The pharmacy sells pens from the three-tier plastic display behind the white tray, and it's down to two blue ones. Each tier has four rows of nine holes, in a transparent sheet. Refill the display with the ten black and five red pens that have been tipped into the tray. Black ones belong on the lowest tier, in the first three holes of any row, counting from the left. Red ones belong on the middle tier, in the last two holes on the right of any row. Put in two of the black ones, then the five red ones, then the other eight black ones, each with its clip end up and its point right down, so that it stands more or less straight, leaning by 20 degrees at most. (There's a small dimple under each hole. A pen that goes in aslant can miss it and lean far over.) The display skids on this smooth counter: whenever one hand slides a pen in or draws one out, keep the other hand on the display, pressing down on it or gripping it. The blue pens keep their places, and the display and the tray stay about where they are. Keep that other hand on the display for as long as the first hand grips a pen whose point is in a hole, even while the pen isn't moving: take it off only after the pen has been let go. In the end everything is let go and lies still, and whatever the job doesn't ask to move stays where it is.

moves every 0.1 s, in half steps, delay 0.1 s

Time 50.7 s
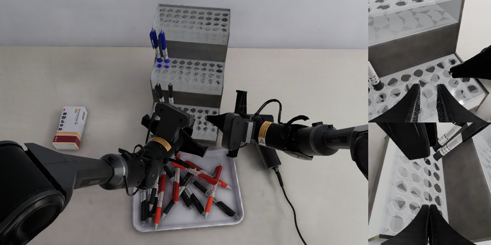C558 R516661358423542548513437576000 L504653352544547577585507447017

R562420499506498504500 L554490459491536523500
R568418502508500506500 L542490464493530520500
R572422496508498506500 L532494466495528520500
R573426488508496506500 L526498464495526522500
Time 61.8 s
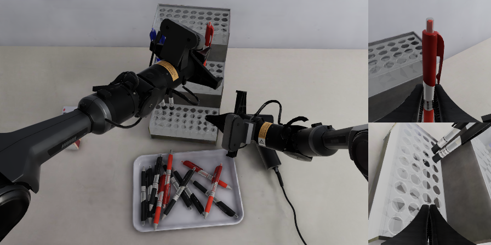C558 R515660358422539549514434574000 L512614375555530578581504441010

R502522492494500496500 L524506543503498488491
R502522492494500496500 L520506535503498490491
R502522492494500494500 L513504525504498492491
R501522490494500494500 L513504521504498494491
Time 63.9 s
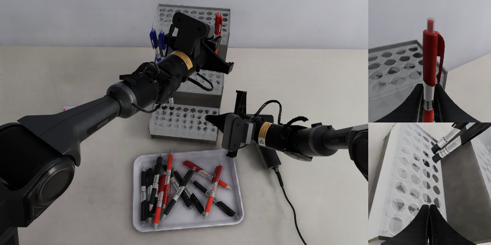C558 R515660358422539549514434574000 L518617386556526579582500442010

R499522490494498496500
R499520490494498496500
R502522492494500494500 L498506498
R502522492494500496500 L494514498
R502522492494500496500 L492524498
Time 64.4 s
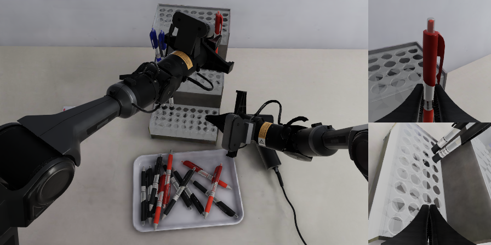C558 R515660358422539549514434574000 L518617386556524579582500442010

R499522490494498496500 L492534498500500504491
R501522490494500494500 L492540500
R502522492494500494500 L494544500
R502522492494500496500 L494546500
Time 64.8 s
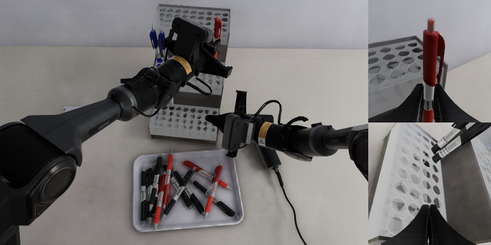C558 R515660358422539549514434574000 L518620385557524579581501442010

R499522490494498496500 L494544500
R499520490494498496500 L494538500
R502522492494500496500 L494534500
R502522492494500496500 L494530500
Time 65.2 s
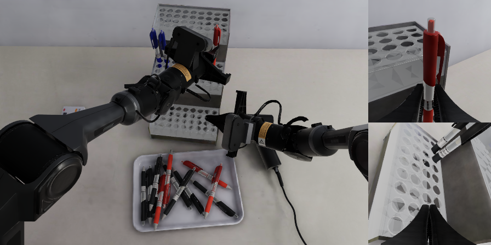C558 R515660358422539549514434574000 L518626385557524579581501442010

R502522492494500496500 L496530500
R501522490494500494500 L496526500
R501522490494500494500 L496526498
R502522492494500496500 L494526498
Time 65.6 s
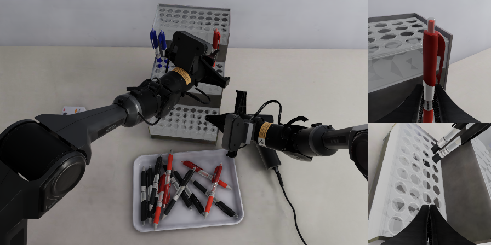C558 R515660358422539549514434574000 L518629386556524579581501442010

R499522490494498496500 L496522498
R499520490494498496500 L496518498
R502522492494500494500 L496514498
R502522492494500496500 L496512498
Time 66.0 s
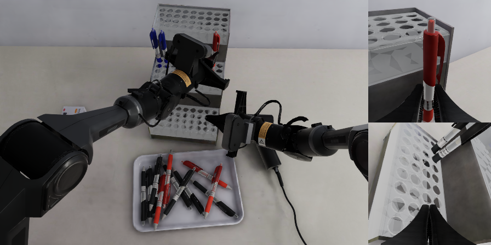C558 R515660358422539549514434574000 L518630386556524579581501442010

R502522492494500496500 L496512498
R499520490494498496500 L496510498
R501522490494500494500 L498508498
R502522492494500496500 L498504500
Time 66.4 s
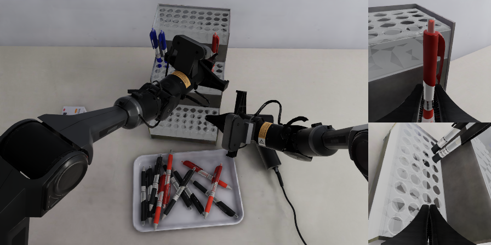C558 R515660358422539549514435574000 L517631385556524579581501442010

R502522492494500496500 L500504500
R499522490494498496500
R501522490494500494500
R502522492494500494500
R502522492494500496500
R499520490494498496500
R500520492496498496500
R500520492496500496500 L500502500498500500514
R500518492496500496500 L500502500498500500508
R502520492496500496500 L500502500498500500505
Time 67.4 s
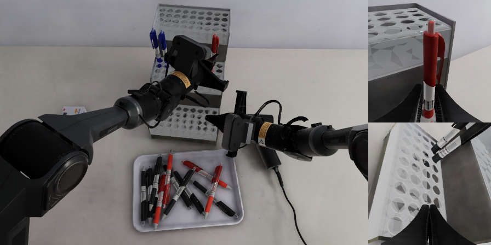C558 R515660359422538549514434574000 L517631385556525579581501442019

R499520490496498496500
R499520490494498496500
R499520490494498496500 L500496500
R502520492494500496500 L491492486
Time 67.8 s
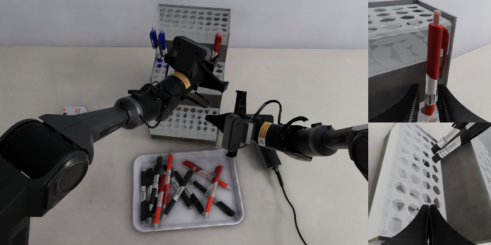C558 R515660359422538549514434574000 L517632385556526579582501442018

R502520492496500496500 L483490475502500500500
R500520492496500496500 L468484462
R499520490496498496500 L461470456506498498500
R499520490494498496500 L446454465504494498500
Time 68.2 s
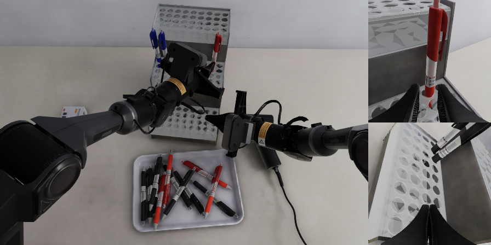C558 R515660359422538549514434574000 L514633381555528578582501442018

R499520490494498496500 L433442478502488500500
R502520492494500496500 L437446490502488500500
R500510494496500498500 L433450492496486502500
R500500496498500498500 L429454490492486504500
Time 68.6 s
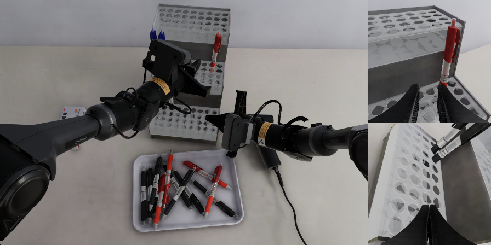C558 R515660359422538549514434574000 L503625377550528582585500447018

R500492500500500500500 L423452488490484505500
R500494500 L445464491494488504500
R500488498 L445466487492490502500
R502484498 L437468482488488503500
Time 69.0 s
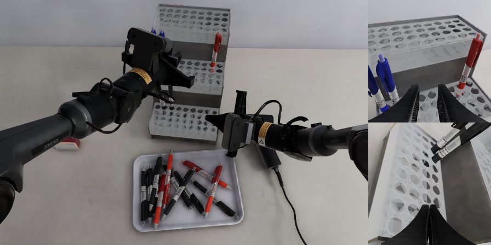C558 R515660359422538549514435574000 L493619376544533584589500454018

R502480498 L431466478486488503500
R504464498500502498514 L425480484478488503500
R506448498500502498505 L421498488468488502500
R516438493494512500500 L423512492460492500500
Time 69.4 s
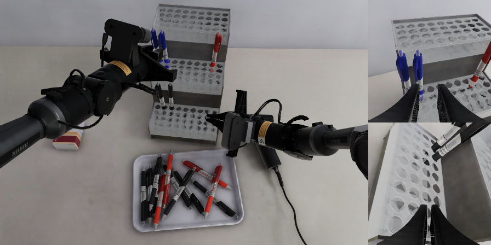C558 R516660358424543549513437576006 L481616373536545582592496461018

R524428491492520502500 L432514494458496496500
R533420488490532505508 L447504487459506490494
R541422486488538507508 L459498480461510486494
R547430479486542509508 L475488475465520482493
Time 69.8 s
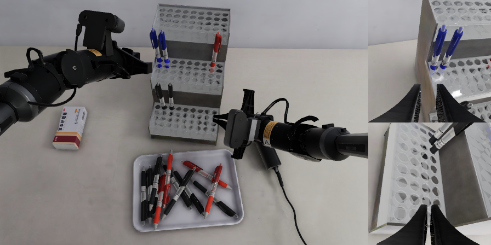C558 R520656355431550553520443580006 L471618372536560571593485465014

R551436475484544509505 L484482473469524478500
R554442469485544511507 L502494494471530476500
R556444465485544511505 L517508513472532474500
R556450457485542513507 L526528533476536473493
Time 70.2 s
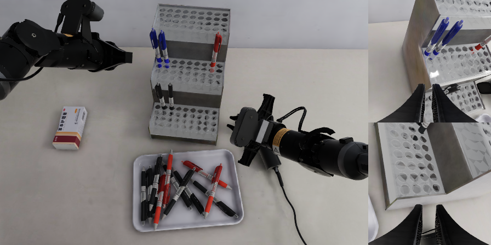C558 R531652348448559562541454579015 L468616371554567552584465459007

R555456453485542513505 L531540544478536473493
R550464459485542515500 L531544544484536473500
R542470468485542515500 L530544538486534473500
R531474480483542517500 L547536521493528476500
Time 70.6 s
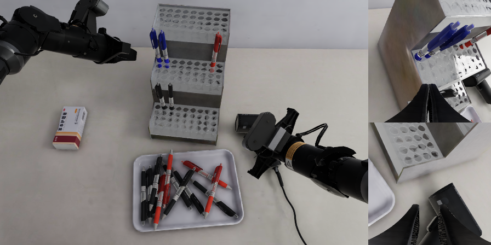C558 R539651340460566564558464573020 L471624379569563535571450451000

R524476491483540517500 L565530508497520482500
R516478493483540517500 L578524498499512490500
R510476495483540517500 L588518491502508494500
R504472494485540519500 L564508492504504496500
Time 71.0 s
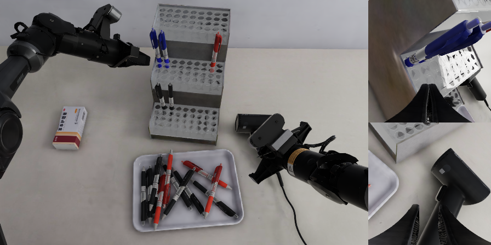C558 R545654335474577559576479561020 L482631380577558525562442447000

R502472492485540519500 L534502498
R499472486483538519500 L514502501
R497472482483538519500 L504500504
R491472474481536519500 L504500502
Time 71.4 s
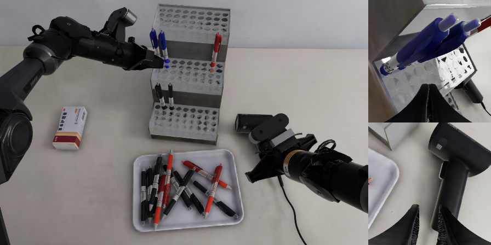C558 R546656329483585550589491545020 L486631379578558525561442446000

R488474471481536519500 L504500502
R484474467479536519500
R480474465479536519500
R473474475479536517500
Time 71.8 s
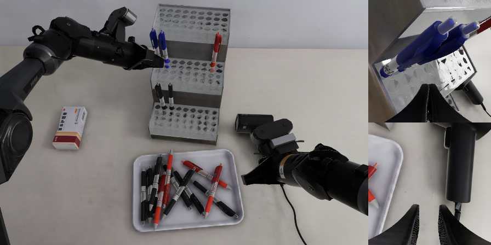C558 R546658321489592537596501527020 L486631380578557526560442446000

R467474486479534517500
R456480502477534515500
R449488511475534513500
R443492515475534511500
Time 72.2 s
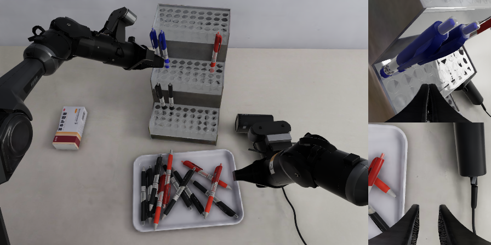C558 R542658318491597524599507510020 L486631380578557526560442446000

R441492515475534511500
R437494512473534512500
R434494508471532512500
R434492506473530512500
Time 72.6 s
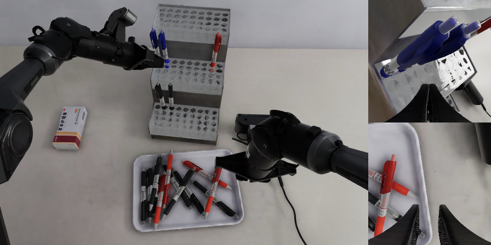C558 R533661318492599506599508490020 L486631380578557526560442446000

R440490503476526509500
R448488505482522509500
R456486506486518509500
R462484508490514509500
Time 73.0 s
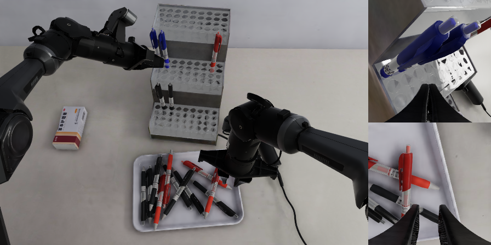C558 R525663316491599488596506474020 L486631380578557526560442446000

R467482510494512508500
R471482512496510508500
R471480512498510508500
R471482512498510506500
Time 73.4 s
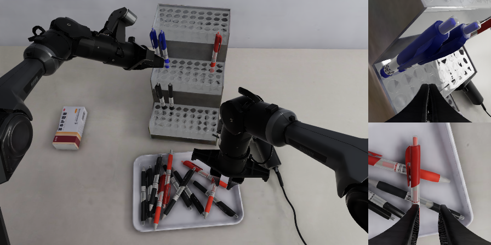C558 R522664315490598482595504470020 L486631380578557526560442446000

R471482512498510506500
R477480513502508508500
R483478515504506508500
R487478517508504508500
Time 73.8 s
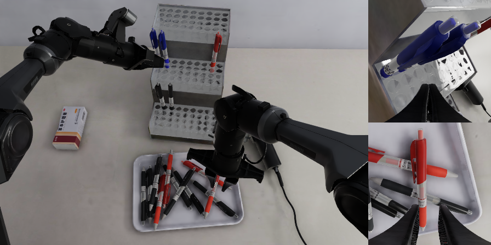C558 R519665314490597477594502466020 L486631380578557526560442446000

R489478519508502508500
R489478519508502508500
R489478519508502508500
R491480517508504506500
